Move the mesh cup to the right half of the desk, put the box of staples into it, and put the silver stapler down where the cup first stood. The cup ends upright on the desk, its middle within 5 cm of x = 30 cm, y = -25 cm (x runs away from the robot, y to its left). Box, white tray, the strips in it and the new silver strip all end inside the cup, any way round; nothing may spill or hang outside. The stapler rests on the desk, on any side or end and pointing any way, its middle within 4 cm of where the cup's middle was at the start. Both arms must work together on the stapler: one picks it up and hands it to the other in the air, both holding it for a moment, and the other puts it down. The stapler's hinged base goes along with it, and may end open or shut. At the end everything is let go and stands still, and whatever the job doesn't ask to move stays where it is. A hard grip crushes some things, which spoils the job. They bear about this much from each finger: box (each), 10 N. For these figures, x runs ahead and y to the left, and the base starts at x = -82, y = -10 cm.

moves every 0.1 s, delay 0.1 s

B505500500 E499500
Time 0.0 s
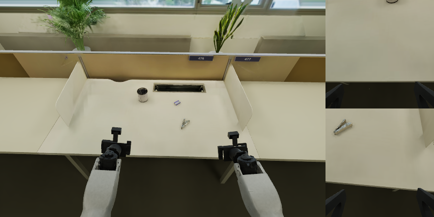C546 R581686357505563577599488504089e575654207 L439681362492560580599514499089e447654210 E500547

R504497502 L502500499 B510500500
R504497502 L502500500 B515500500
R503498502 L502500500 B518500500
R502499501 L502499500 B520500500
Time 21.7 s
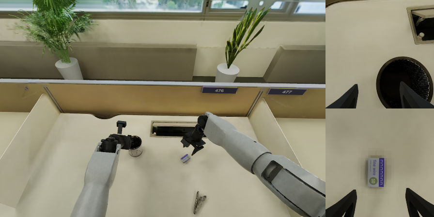C546 R532707362466590474439500579062e587623280 L444691372509574566599500486053e439651228 E500547

R501524491 L501519508
R500524492 L502518507
R496520495 L504518506
R495517497 L504517506
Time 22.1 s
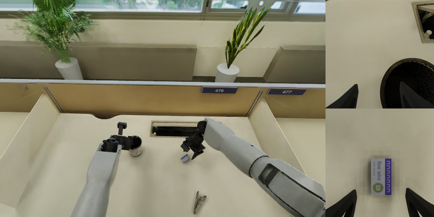C546 R533715359467591474440501580062e585625279 L443697375508575566599501486053e439650231 E500547

R495512499500501501468 L503512505500501499460
R497508499500500501468 L504508503500501499460
R499504499500500500481 L504505502500500499461
R501503500 L503504500500500500482
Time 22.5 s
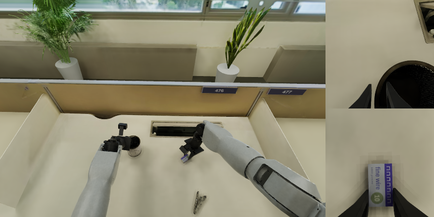C546 R531719359466590474440500580029e582625279 L443701377509575566599501486015e439650233 E500547

R501503500 L503505498500500500490e497501499
R500502500 L503505498500500500490e497501499
R500498500 L503501498500501499490
R500494500 L501497498
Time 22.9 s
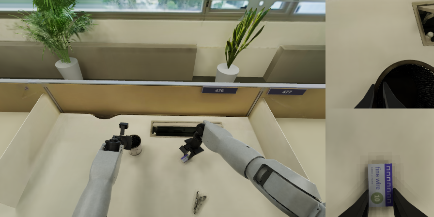C546 R531719359466591475440500580029e582625279 L445700377509574567599500486011e439650233 E500547

R505484499 L506489498
R510476498500501501500 L510482498500502500490
R530472497499503501500 L527478498501505500490
R544470496498504502500 L540480496501507500490
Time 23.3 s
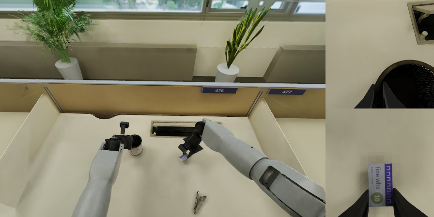C546 R530711358465590475440499580029e588625277 L447696376510575565599500484011e439650232 E500547

R559473493498506502500 L557485493501510499490
R567475491498507503500 L566490492500512499490
R571477488497507503500 L571492491500512499490
R570477488497506503500 L570492491500512499490
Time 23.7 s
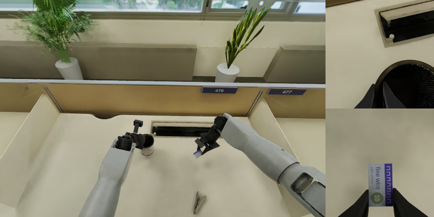C546 R550699355459588475446499584029e606623270 L468691373519575563596501470011e441651232 E500547

R567476489497506503500 L569489494501512499490
R565475489497506504500 L568489495501512499490
R558478490497505503500 L568492494501511499490
R553481491498505502500e535481486 L569496493501511499490
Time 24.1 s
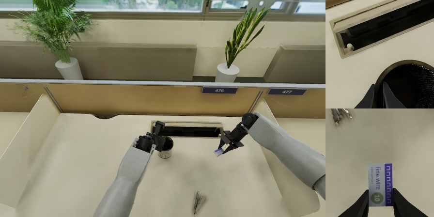C546 R575688352451584475454500589029e623618262 L495689369529575559589501455011e447651234 E500547

R536487494499503501500e527483492 L570499493501512498490e515498515
R524491497499502501500 L570500493500512498490e516497517
R512494502 L567499495501512499490
R501496502 L568498496502511499490
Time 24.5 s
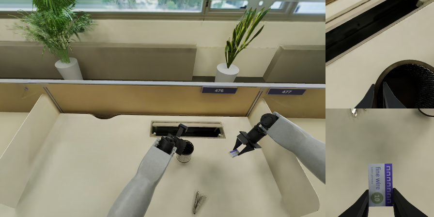C546 R589685348449582475458502591029e632613258 L522690365539576552580500440011e453650239 E500547

R500497502e505493503 L561502495501510499490
R500498502e506492504 L554506495500509498490
R501496504 L535510498501506499490
R504495505 L520513500501503499490
